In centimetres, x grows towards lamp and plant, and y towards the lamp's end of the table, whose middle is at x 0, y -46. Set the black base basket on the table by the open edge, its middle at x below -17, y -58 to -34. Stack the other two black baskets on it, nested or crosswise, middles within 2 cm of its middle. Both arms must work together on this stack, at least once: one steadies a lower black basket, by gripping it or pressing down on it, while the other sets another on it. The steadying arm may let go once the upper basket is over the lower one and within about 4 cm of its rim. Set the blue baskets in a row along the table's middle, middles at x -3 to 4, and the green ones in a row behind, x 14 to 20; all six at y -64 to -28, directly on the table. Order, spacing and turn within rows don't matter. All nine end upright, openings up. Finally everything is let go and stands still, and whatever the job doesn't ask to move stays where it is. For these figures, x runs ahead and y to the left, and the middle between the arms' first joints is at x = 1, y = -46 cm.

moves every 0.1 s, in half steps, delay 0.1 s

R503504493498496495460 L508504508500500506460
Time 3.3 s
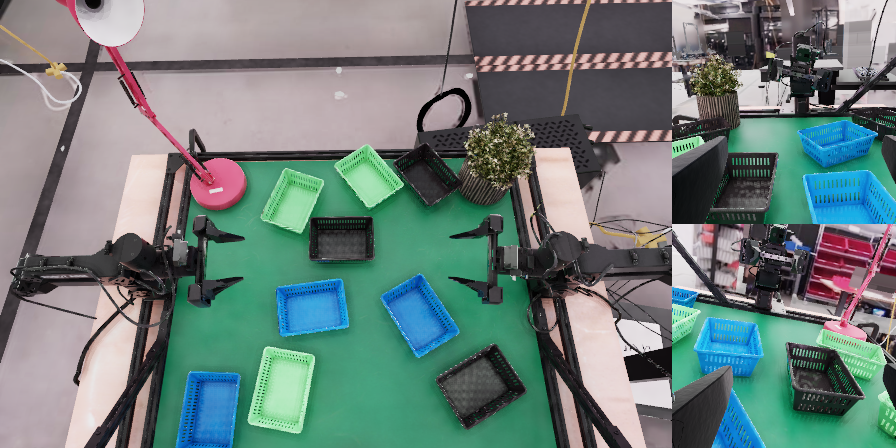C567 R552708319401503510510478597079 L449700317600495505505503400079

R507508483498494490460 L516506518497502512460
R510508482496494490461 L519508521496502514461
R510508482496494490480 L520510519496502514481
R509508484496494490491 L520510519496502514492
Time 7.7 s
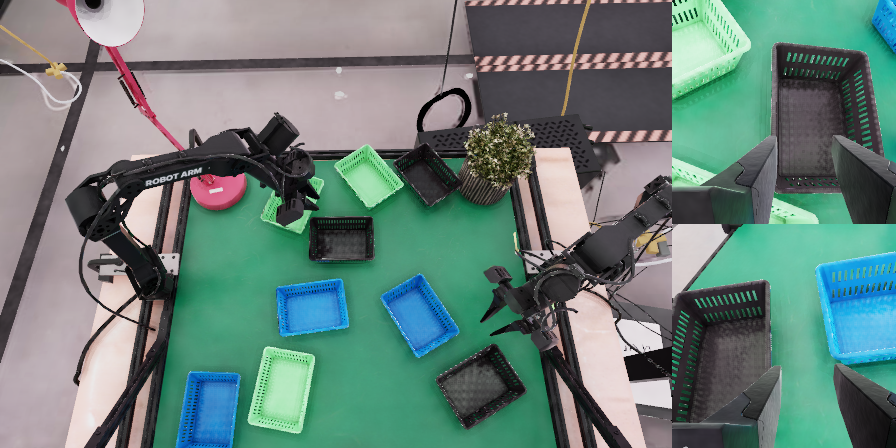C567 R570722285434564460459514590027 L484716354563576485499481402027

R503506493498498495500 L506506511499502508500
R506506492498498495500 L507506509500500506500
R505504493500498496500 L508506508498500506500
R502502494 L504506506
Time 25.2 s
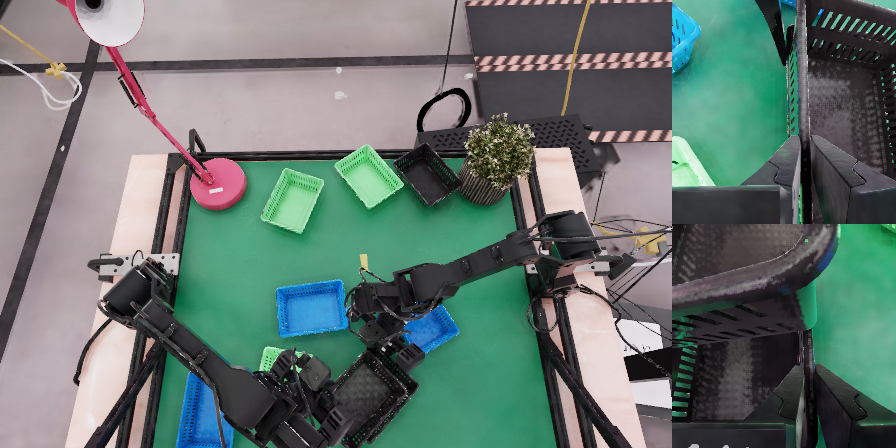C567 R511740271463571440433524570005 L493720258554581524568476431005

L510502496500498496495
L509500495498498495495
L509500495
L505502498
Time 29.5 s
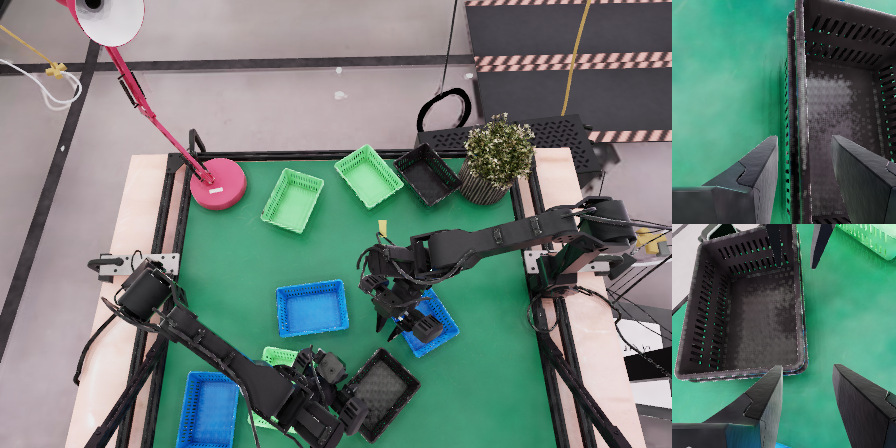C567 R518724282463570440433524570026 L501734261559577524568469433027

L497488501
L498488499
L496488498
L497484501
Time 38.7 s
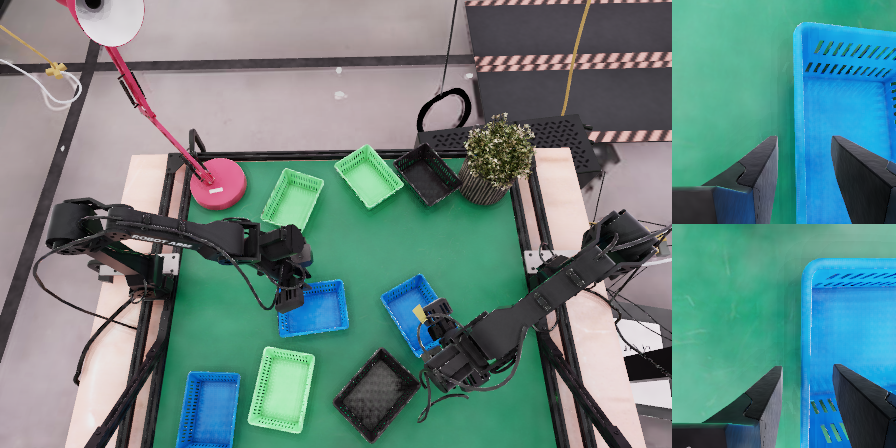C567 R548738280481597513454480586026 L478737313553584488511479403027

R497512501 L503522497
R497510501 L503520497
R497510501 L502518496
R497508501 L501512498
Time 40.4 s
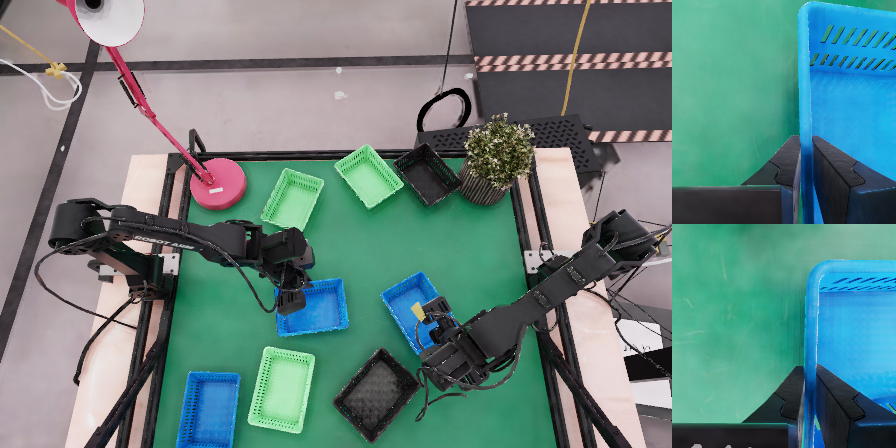C567 R547736280481597513454480586004 L479736312553584488511479403005

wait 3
R496498505497504501496 L501498503501490498496
R492500508497508501496 L502498505501482498496
R492500510499510502496 L503498508500468500496
R494500508500510500496 L505500509500462500496
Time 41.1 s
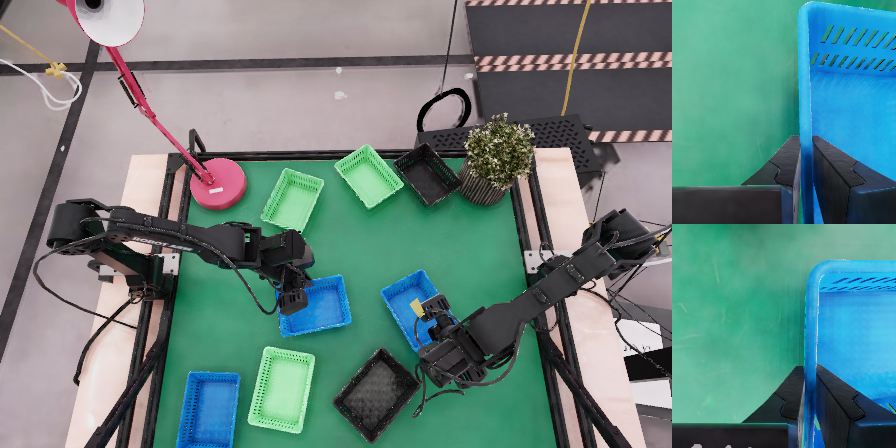C567 R547735281481597512457480588004 L479736313554584493519480404005

R492500510500514500496 L506500507500458500496
R490502513500516500496 L506500507501458498496
R488502512500516500496 L506498507501458498496
R487502514500516500496 L506500507500458500496
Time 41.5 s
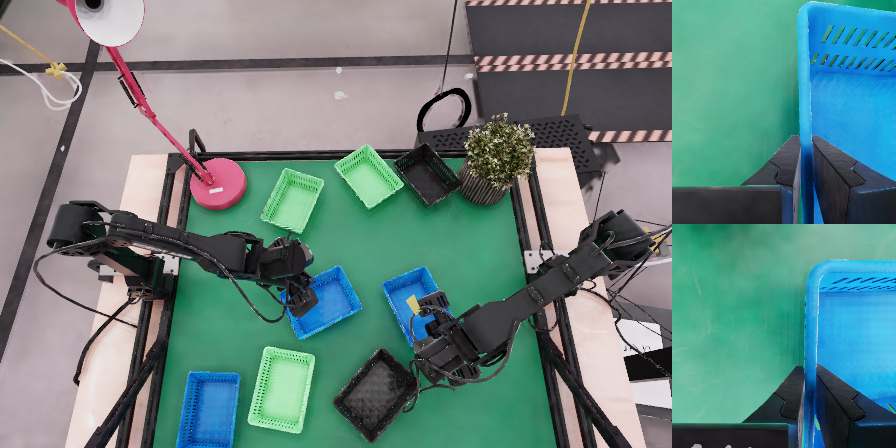C567 R545736283482597514465480592004 L480736314554584509546480413005

R487502514500518500496 L509498504500458500496
R487504516500518500496 L508500501500458500496
R487504516500518500496 L509498499500458500496
R487504516500518500496 L508500501500458500496
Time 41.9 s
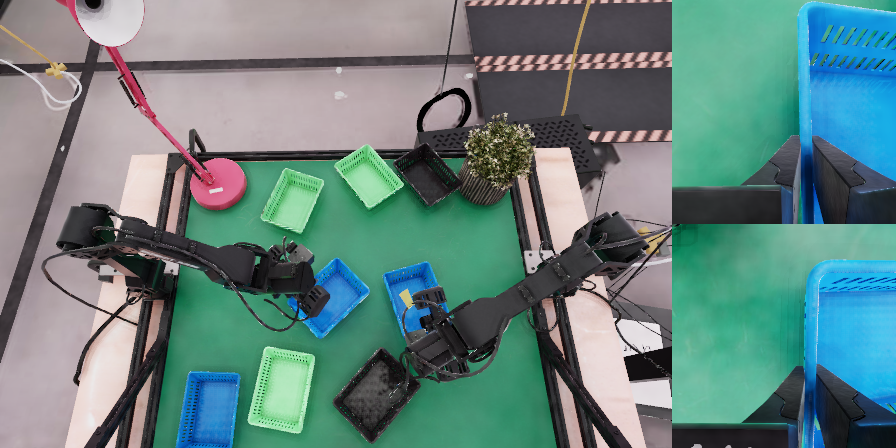C567 R542736286484597517477480595004 L482736315548584526571481433005

R487504516500518500496 L509500499500460500496
R487506516500518500496 L512502498500458500496
R489508515500516500496 L514502497500458500496
R489510517500516500496 L514502497500458500496
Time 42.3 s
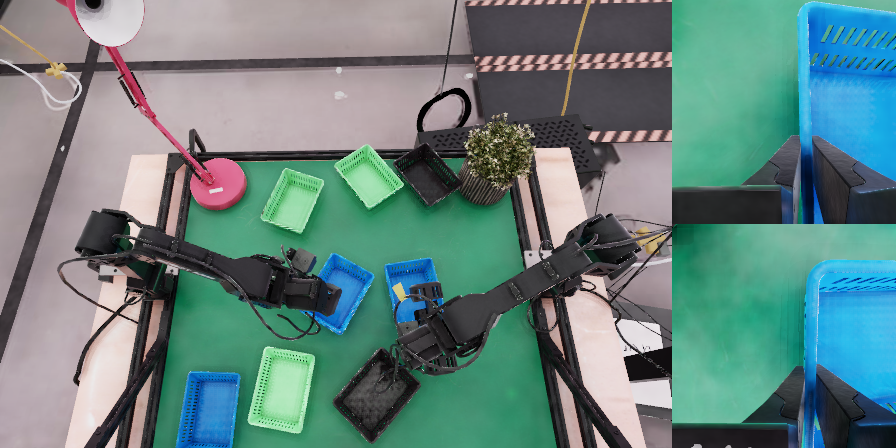C567 R540737289486597518488480597004 L484736315539584538586481453005

R487510514500516500496 L515504495500458500496
R487512514501514498496 L516506494501458498496
R492512510500510500496 L518512494501458498496
R495512507500506500496 L518514494500460500496
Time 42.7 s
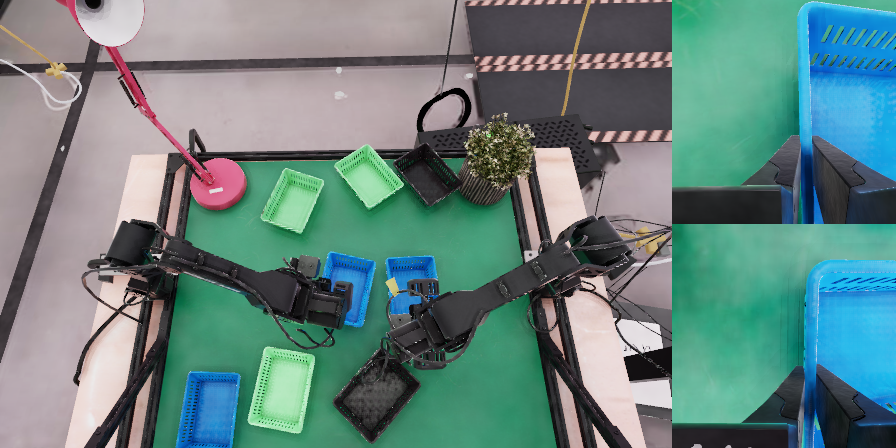C567 R537739292488597520498480598004 L487738314527584548596482479005

R498514506 L514520497500470500496
R498516506500506500496 L510524498500478500496
R500510504500504500523 L505518498500490500523
R501506503501502498523 L502508501500496500523
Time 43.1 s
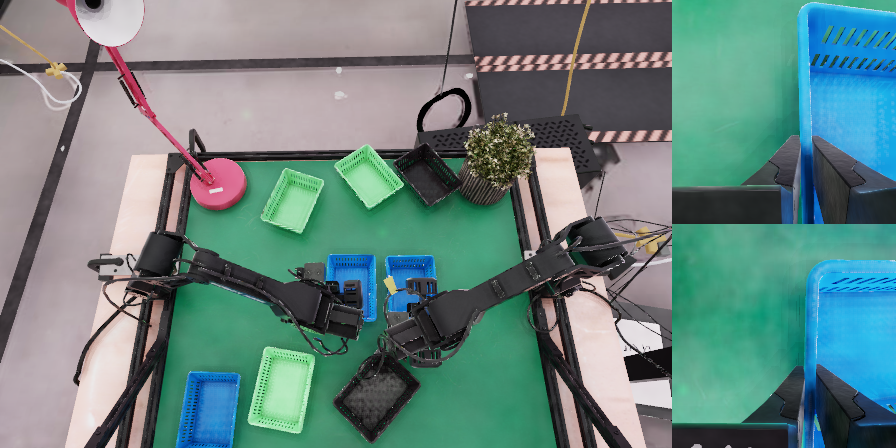C567 R536741293488597521501479598006 L489741313517583553598481498007

R502502501501500498518 L498502499500500500517
R501498498
R502486496 L497486497
R504476495 L494476498
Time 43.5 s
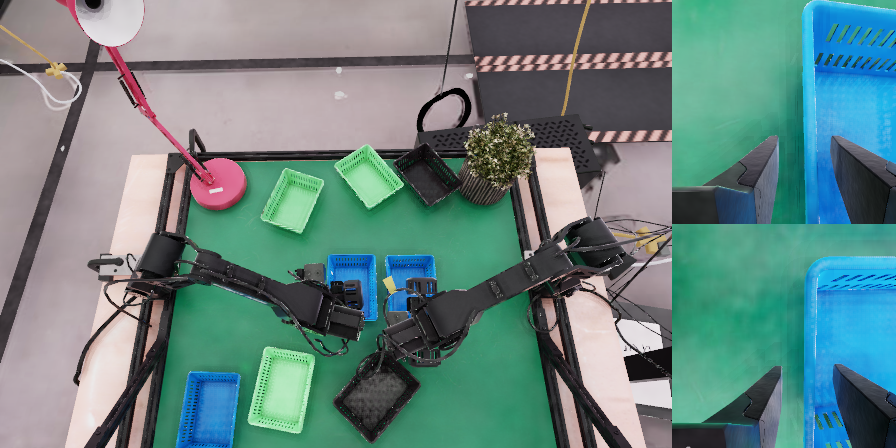C567 R537741293489597521502479598026 L489742313517583553598481499026

R504474495 L495472496
R504476495 L495472496
R503472493 L496472494
R505472493 L494472493
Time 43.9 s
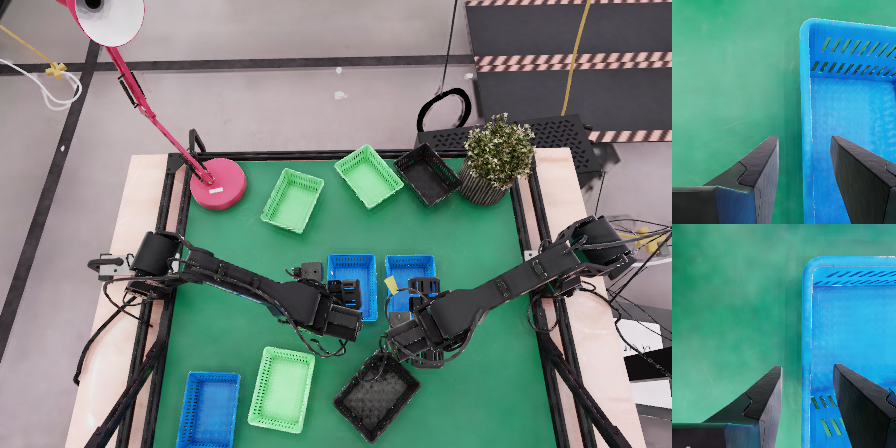C567 R537735292489597521502479598026 L488736312517583553598481499026

R505472493 L493472495
R505472493 L493470495
R503470493 L495470496
R502474494 L496472494
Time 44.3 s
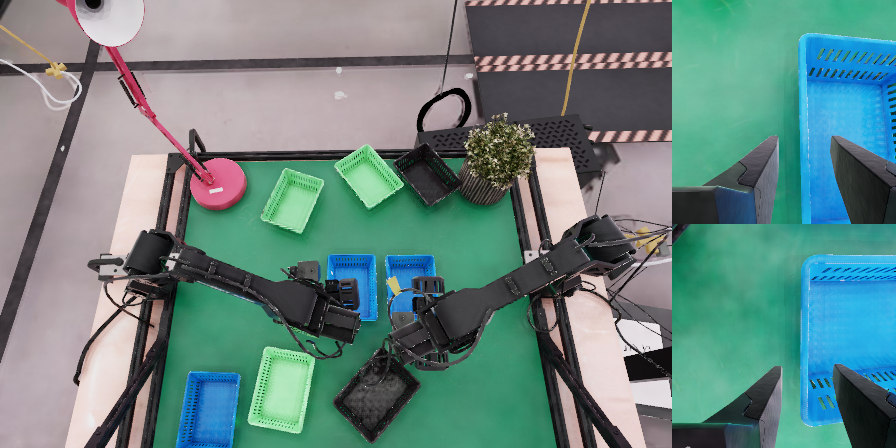C567 R538730290489597521502479598026 L487731311516583553598482499026

R502486496 L497486497
R503496499 L500494500
hold
L500500500
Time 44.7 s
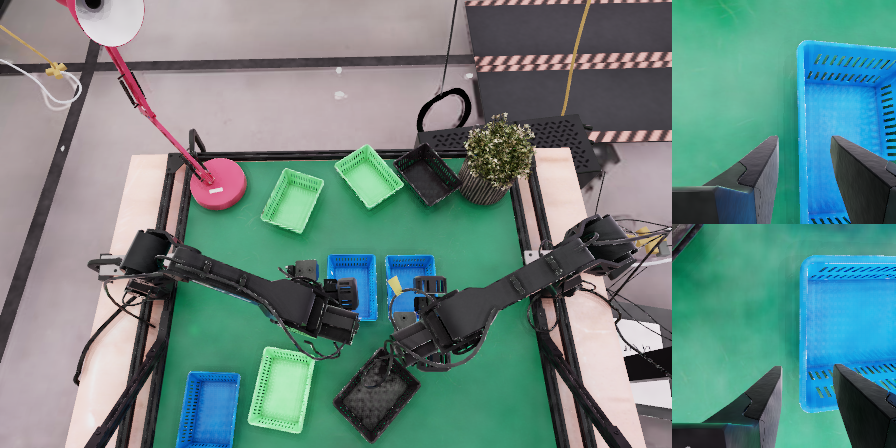C567 R538728290489597521502479598026 L486728311516583553598481499026

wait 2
R499500513500504500500 L490500493500508500500
R501498524500508500500 L482500486500514500500
R501498529500510500500 L478502484500518500500
R501498524500508500500 L478500484500518500500
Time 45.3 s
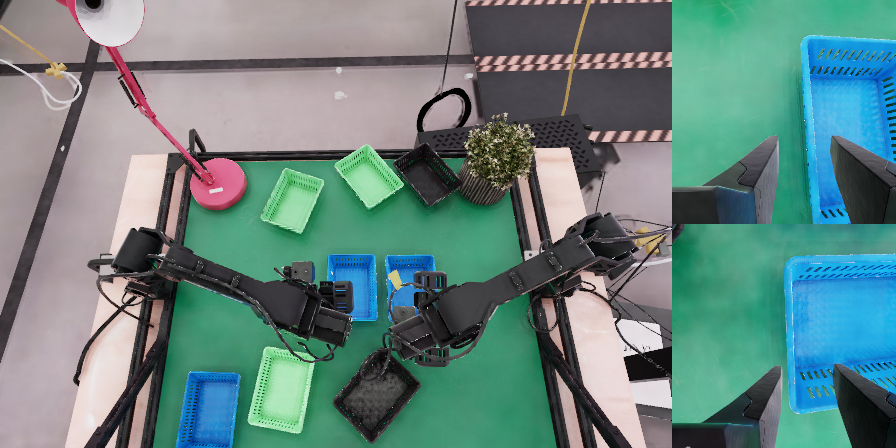C567 R538727293489597521505480598026 L484728309520583552598481493026

R503500525501508498500 L477500484500518500500
R502498527500508500500 L475500481499518502500
R502498527500510500500 L475502483499518502500
R502498520500508500500 L480500485500514500500
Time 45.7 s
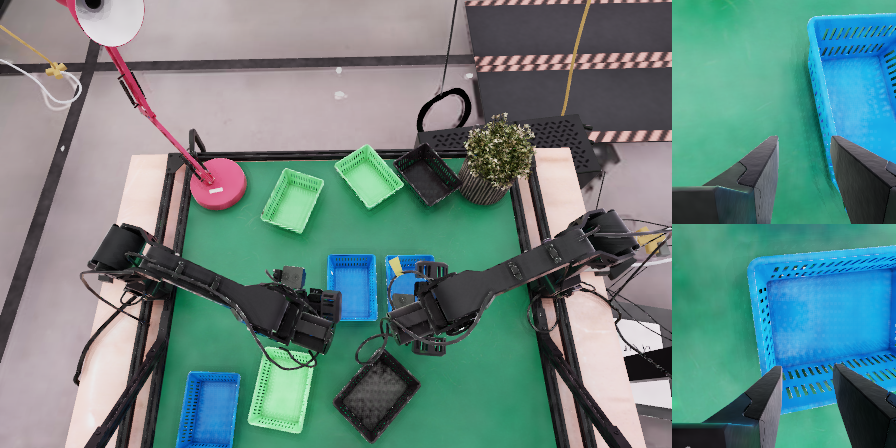C567 R539727298491597521511480597026 L479728306526583549596481481026

R501500522500508500500 L481500488500514500500
R502498527500508500500 L479500487500516500500
R502498531501510498500 L477502484500516500500
R501498529501510498500 L479502483498516499500
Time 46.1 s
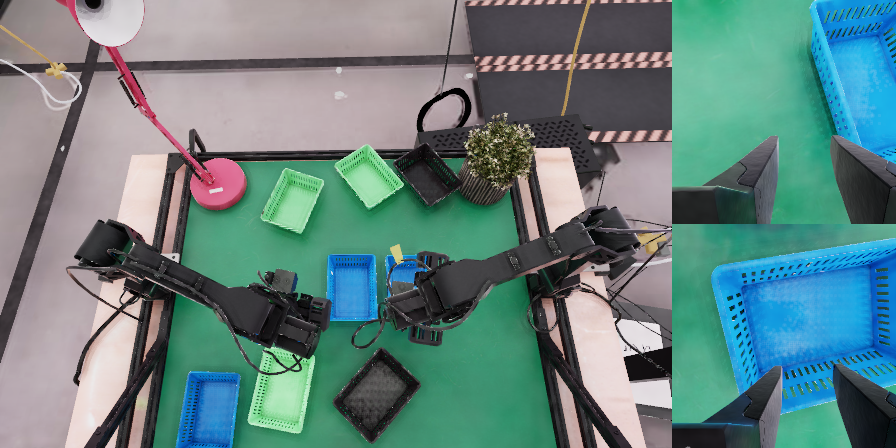C567 R539726302492597522517480596026 L475728303531583546594481471026

R501498529500510500500 L478500484500516500500
R501498518 L486500492500510500500
R500498520500506500500 L485500489500510500500
R501498524500508500500 L481500488500514500500
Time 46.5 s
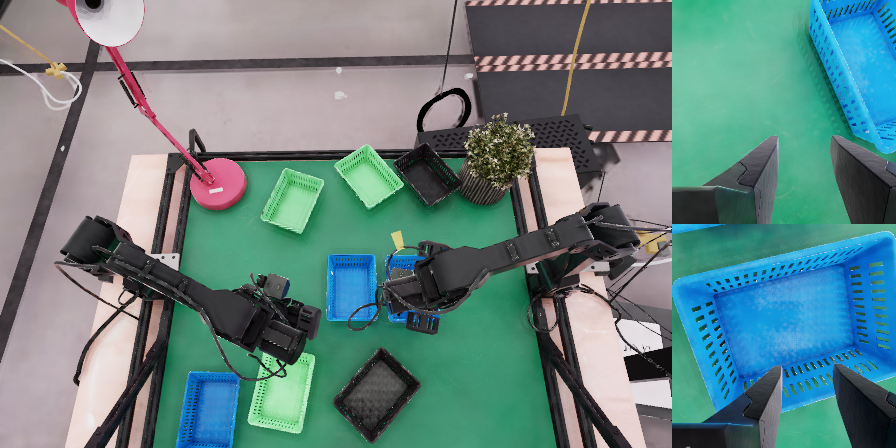C567 R539726307493597523523480595026 L471728301535583542591481463026

R500498530500510500500 L478502484500518500500
R500496530500510500500 L478502484499516502500
R502498531501510498500 L477502484499516502500
R501498518500506500500 L487500490500510500500
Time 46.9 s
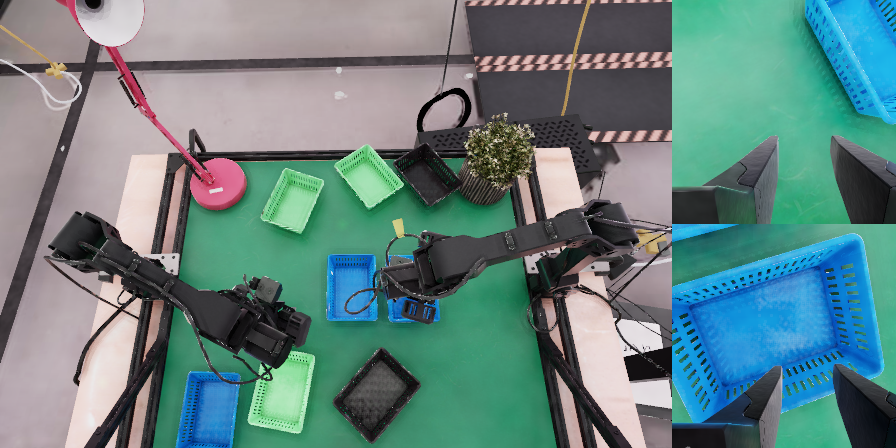C567 R539725314495597523530479593026 L467728298539584538586481452026

R499498517500506500500 L487500490500510500500
R501498522500508500500 L483500489498512499500
R500496530500510500500 L477500484500516500500
R503498529500510500500 L477502484500518500500
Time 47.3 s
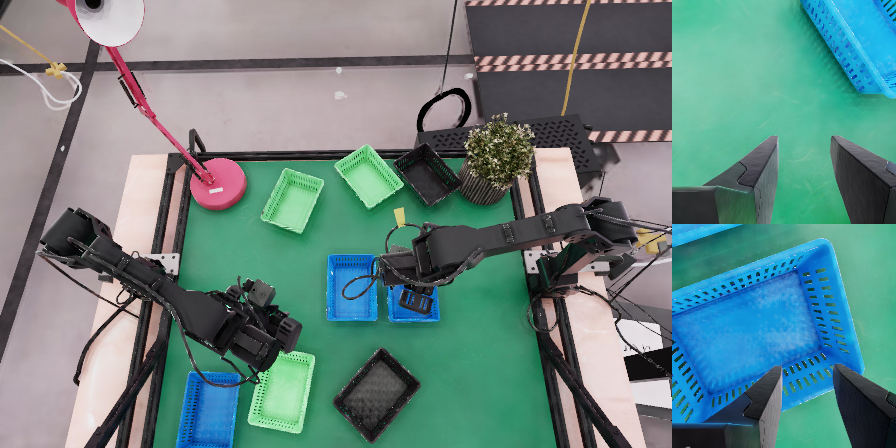C567 R539725317496597523534479592026 L464728296542584535582481447026

R500498530500510500500 L478502484500518500500
R501500518500506500500 L487500490500510500500
R501498518500506500500 L487500490500510500500
R501498522500508500500 L481500488500512500500
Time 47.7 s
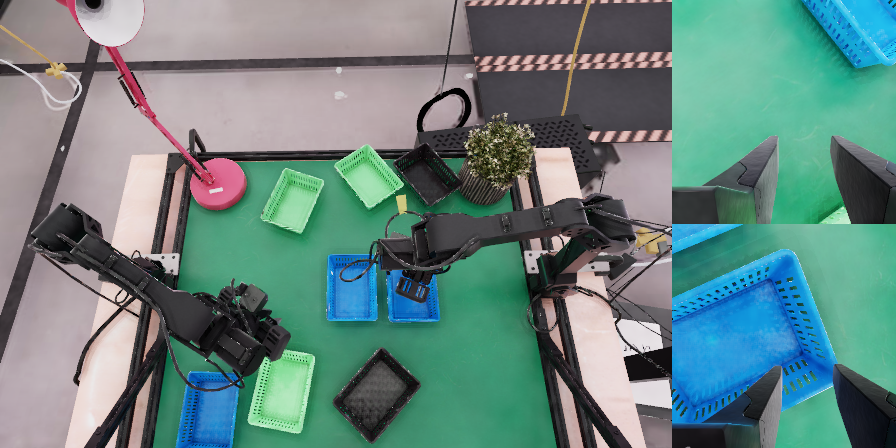C567 R539724322497597523539480590026 L461728293546584531576481439026

R500496530500510500500 L478500484500516500500
R500498530499510497500 L477500484500518500500
R500498530499510497500 L477502484499516502500
R501498518500506500500 L487502490500510500500
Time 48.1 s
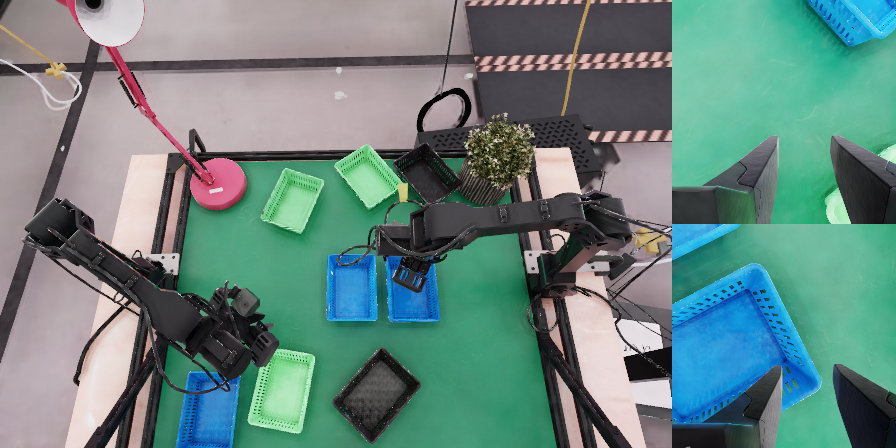C567 R539723328499597523545480587026 L456727290549584526570481431026

R501498518500506500500 L487502490500510500500
R501498522500508500500 L481500488500514500500
R500496530500510500500 L477500484500516500500
R500498530500510500500 L477500484500516500500
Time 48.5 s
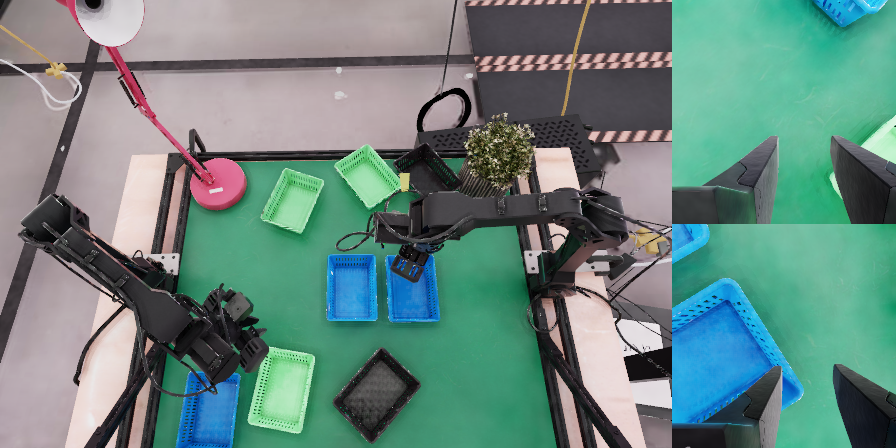C567 R539723332500597523550480584026 L453727288550584521564481425026

R500498530500510500500 L477500484499516502500
R501500518500506500500 L487500490499510502500
R499498517500506500500 L486502492500510500500
R501498522500508500500 L481500488500514500500
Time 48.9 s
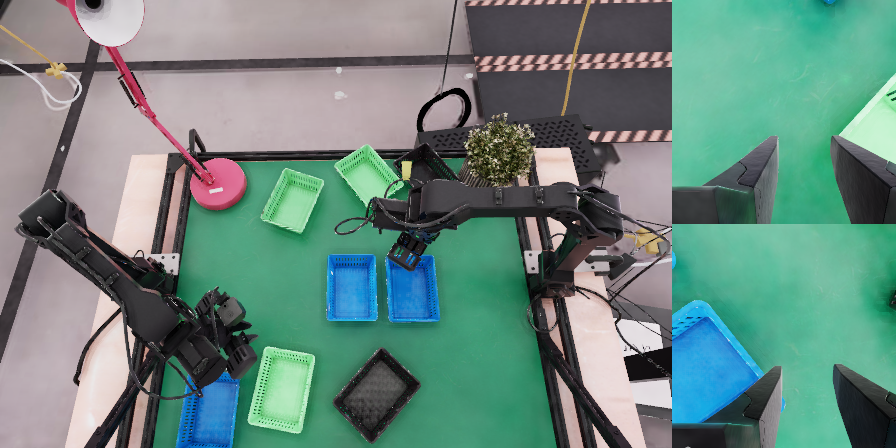C567 R539722337502597523555480581026 L449727285552584516556481420026

R500496530500510500500 L477500484500518500500
R500496530500510500500 L478500484498516499500
R500498530501510498500 L478502484500516500500
R500498520500506500500 L486502492500510500500
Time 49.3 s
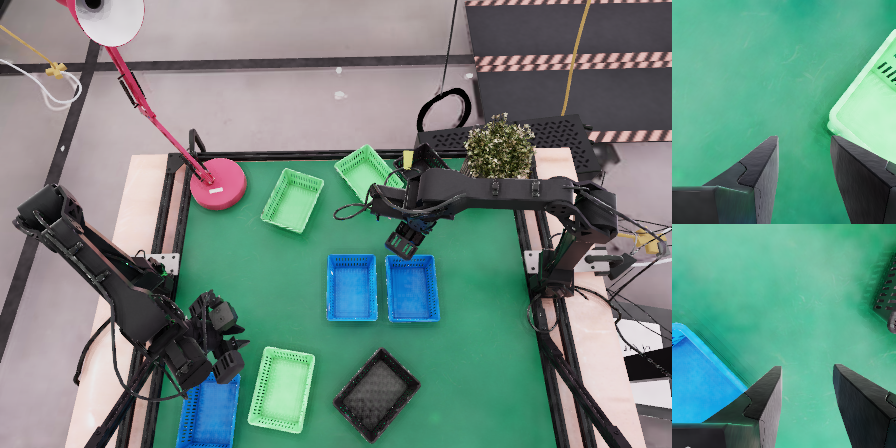C567 R539722342503597523560480577026 L445727283554584511548480414026

R501498518500506500500 L485500489500512500500
R501498522500508500500 L481500488500514500500
R500496530500510500500 L477500484500516500500
R500498530498510499500 L476500485499516502500
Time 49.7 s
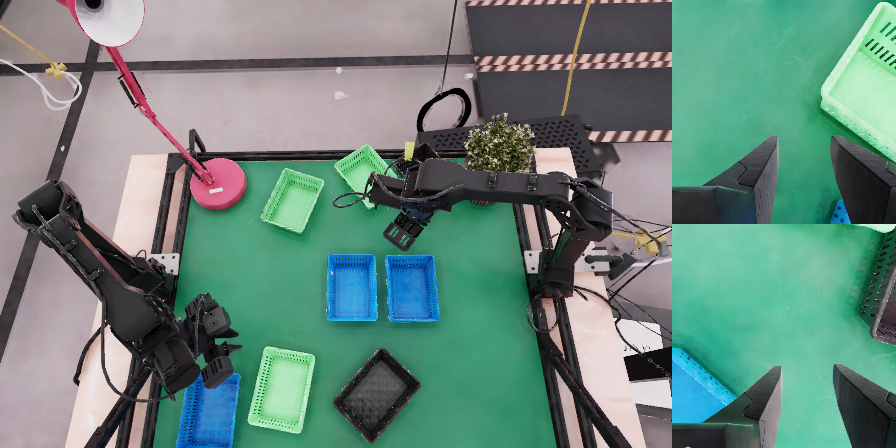C567 R539721347504597523564479574026 L442727280555584506540480410026

R500496530500510500500 L477500484499516502500
R499498517500506500500 L487502490500510500500
R501498518500506500500 L486502492500510500500
R501498524500508500500 L481500488500514500500
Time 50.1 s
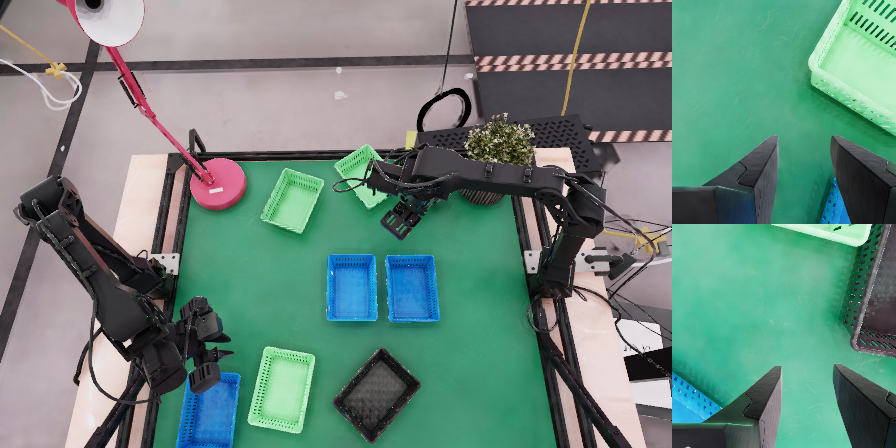C567 R539721352506597523568479570026 L438727278554584501532480407026

R501498529500510500500 L477500484500518500500
R501498529498510499500 L478500484500516500500
R500498526498510499500 L479500487500514500500
R501498518500508500500 L485500489500510500500
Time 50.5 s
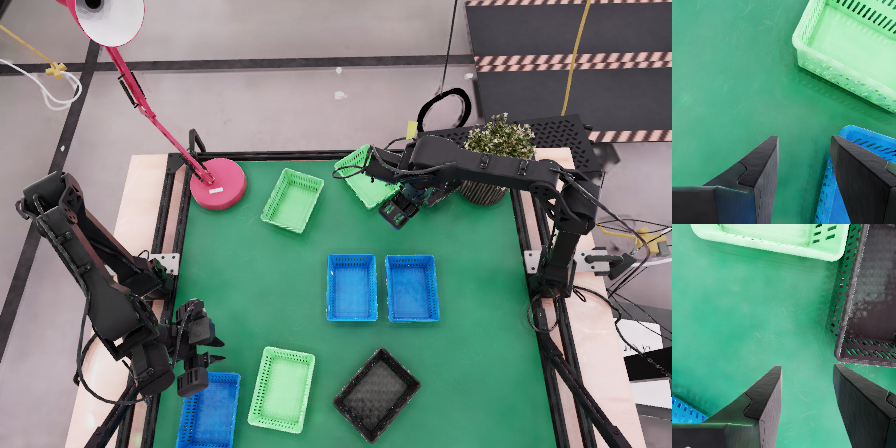C567 R539720357508597522573480566026 L434727275554584495522480405026

R500500515 L484502491500510500500
R500500515501504498500 L484500491500512500500
R499498517501506498500 L483500489500512500500
R500498515500506500500 L485500489500510500500
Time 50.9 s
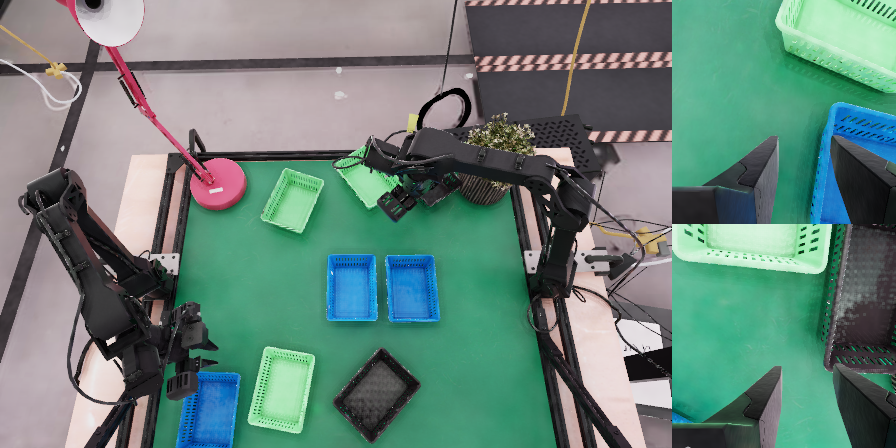C567 R539720361509597522575479563026 L431727273554584491514480403026

R501498513 L486502492500510500500
R501500513500504500500 L488502493500508500500
R500500511 L488502493501508503500
R501500509500504500500 L490500493499506502500
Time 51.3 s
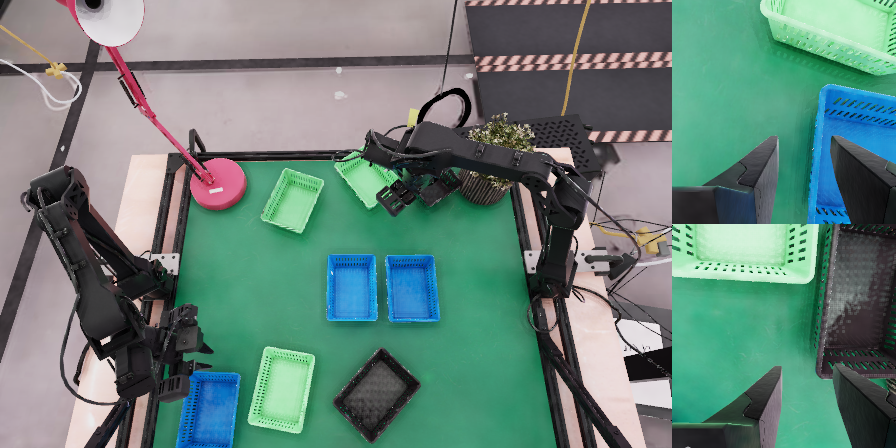C567 R539720363509597522577479560026 L428727271553584487508480402026

R501498509 L492498494500506500500
R500500504 L495500496
R500500506498502499500 L495500496500504500500
R501500509498504499500 L493500495500506500500
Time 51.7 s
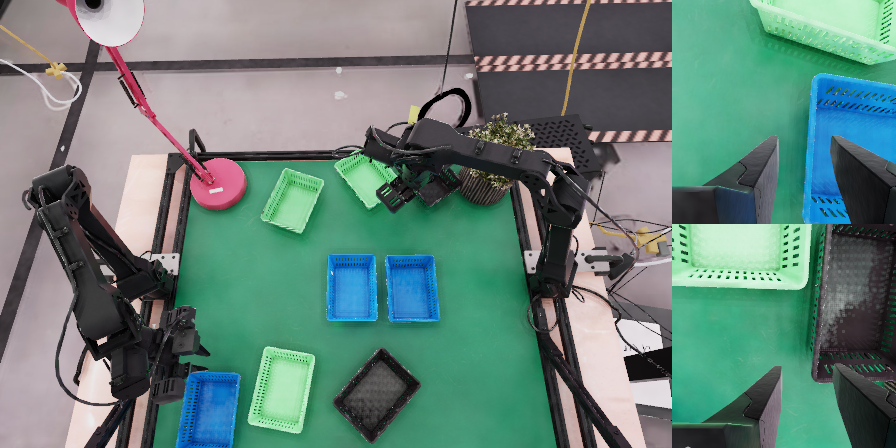C567 R540719365510597522578479559026 L427727270552584486505480402026

R500500511 L492500494500506500500
R501500509500504500500 L490500493500506500500
R499500508 L490502493500506500500
R501500509500504500500 L490502493500508500500
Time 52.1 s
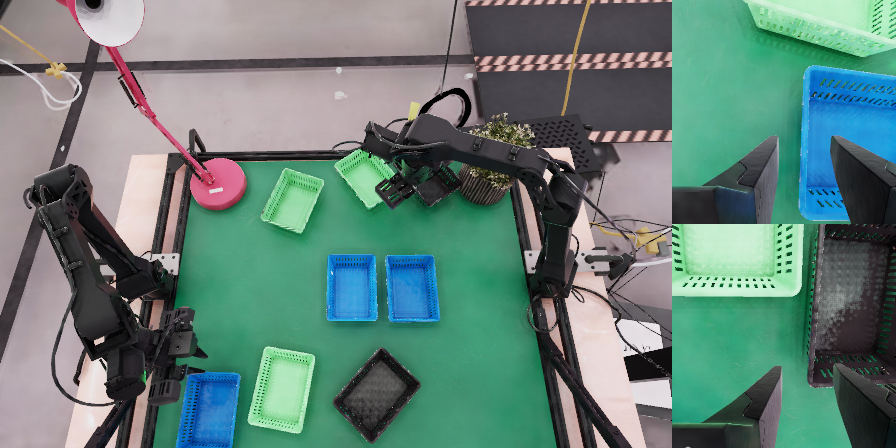C567 R540719367510597521579479557026 L425727269552584484501480402026

R500500511 L492500494500506500500
R500500511500504500500 L492500494500506500500
R501500507 L493500497
hold
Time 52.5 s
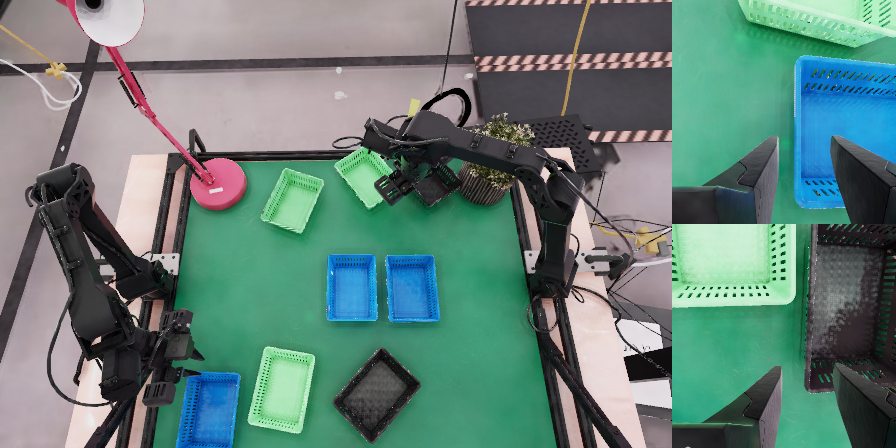C567 R540719369511597521581479555026 L423727268551584481497480402026

hold
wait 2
R505512504 L503508499
R510520508 L505514498
R513528510499502497500 L508518497
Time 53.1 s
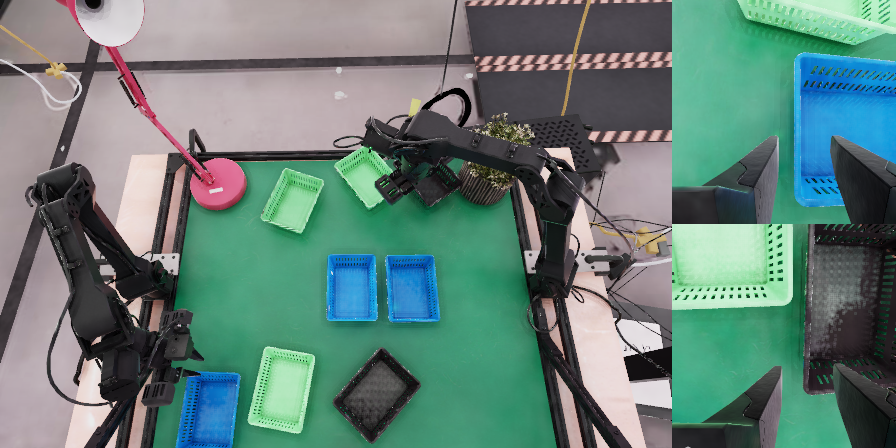C567 R540720369511597521581479554026 L423728268551584481497480402026

R511524509 L506516496
R508526508 L506518496
R506530507 L506520496
R505530504 L506520496
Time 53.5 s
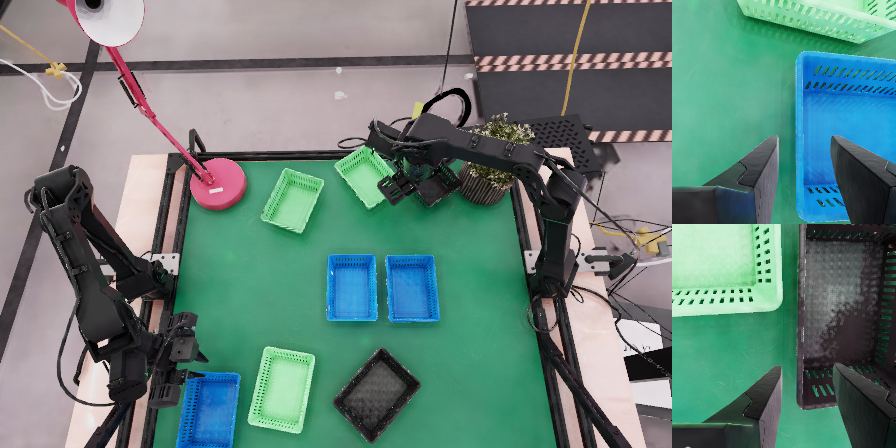C567 R542726371512597520582479554026 L425732267551584481497480402026

R505530504500502500500 L506520496
R505530504 L507520494
R504530506 L507520494
R507530505 L507520494
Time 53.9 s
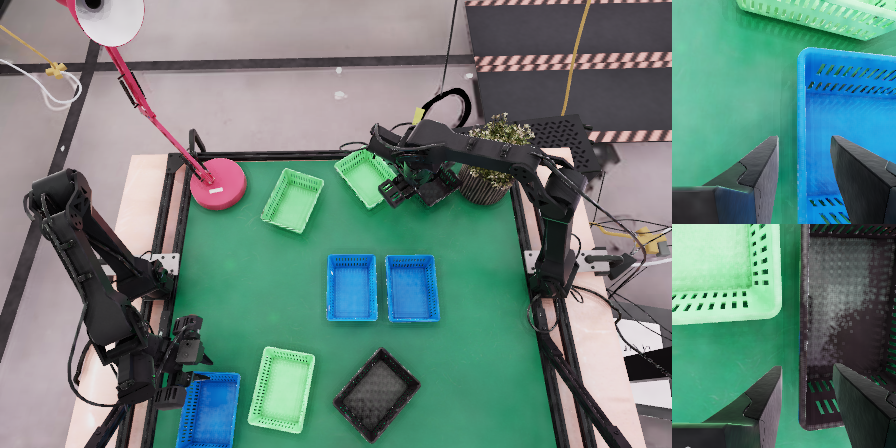C567 R543731372512597520582479553026 L426735266551584481497480402026

R505528504 L506518496
R505528504 L506516496
R504528506 L506518496
R507532505 L507518494
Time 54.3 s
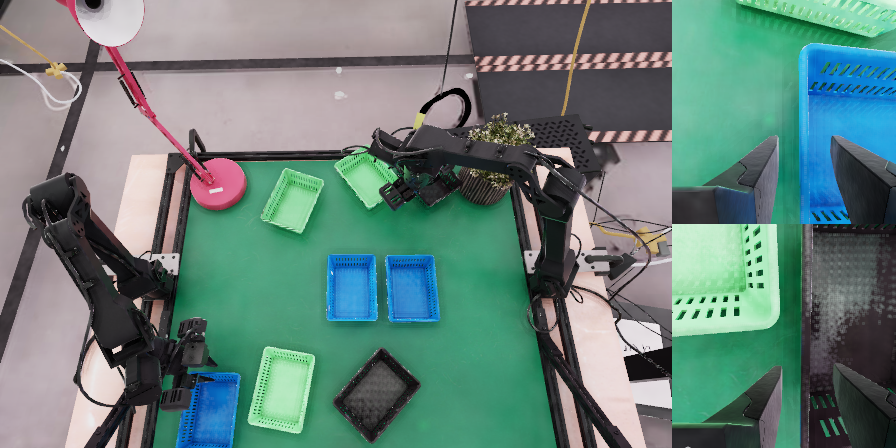C567 R544737373512597520582479553026 L428739265551584481497480402026

R505526504 L505518498
R504514502500502500473 L503510499500502500473
R502506501500502500473 L503506499500502500473
R502504501500502500485 L501504498500500500485
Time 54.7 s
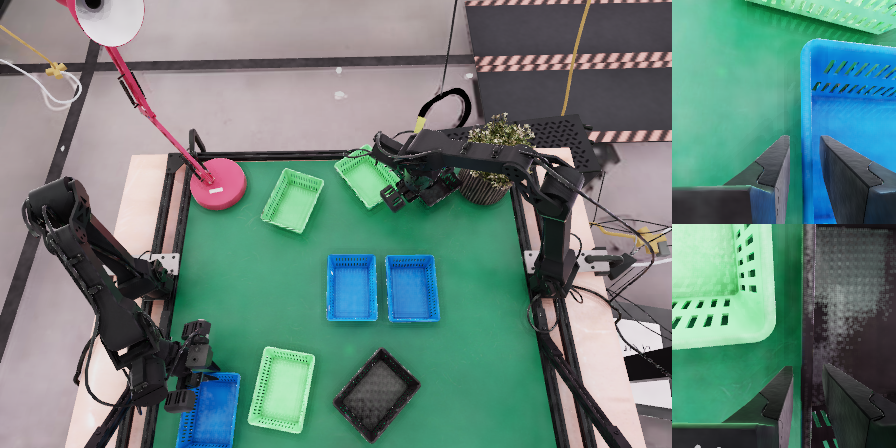C567 R545741373512597520582479553005 L429741265551584481496480402005

R502504501500500500495
R500502500500500500495
R500500500500500500495 L499502502
R497490497 L499494502
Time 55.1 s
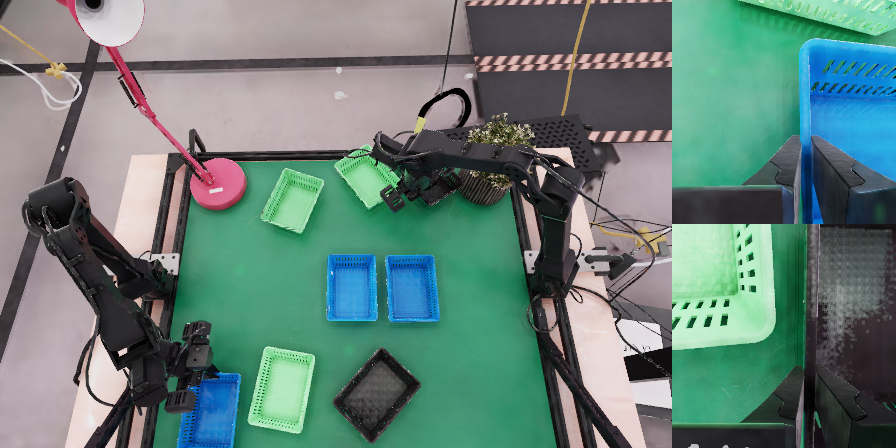C567 R545741373511597520582479553005 L429741265552583480496479402005

R493478495 L499488502
R492472494 L500482500
R491470496 L501480498
R493478497 L501484498
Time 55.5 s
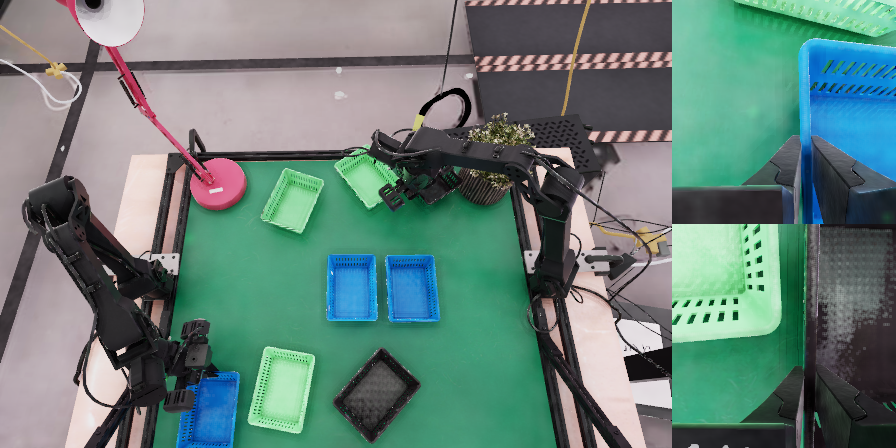C567 R543737373512597520582479553005 L428739265551584481497480402005

R495478496 L501484498
R493474495 L502482496
R492470494 L502480496
R491468496 L501480498
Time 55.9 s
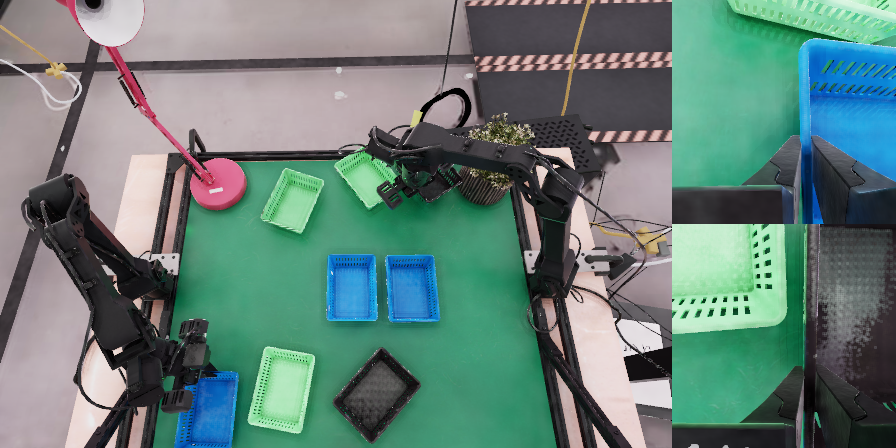C567 R542731372512597520582479553005 L429736265551584481497480402005

R491470496 L499480497
R492472494 L501480498
R492476494 L501482498
R496486498 L501488498
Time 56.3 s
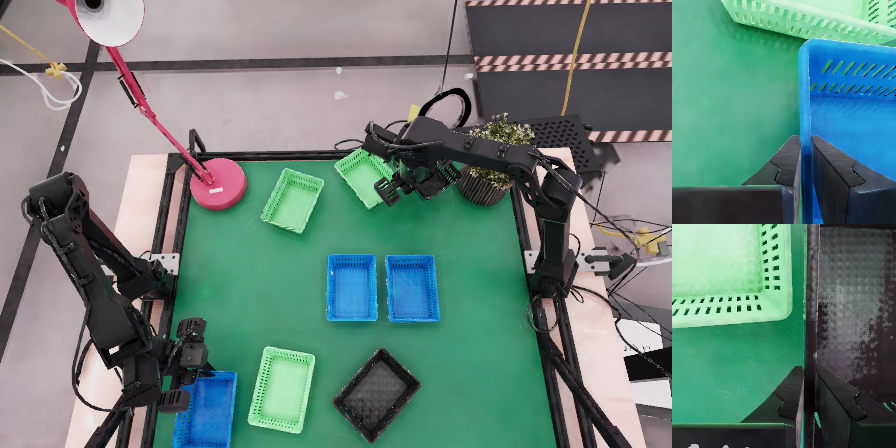C567 R540726371512597520582479553005 L429733265551584481497480402005

R500494500 L501494498
hold
L499498497
L499498497
hold
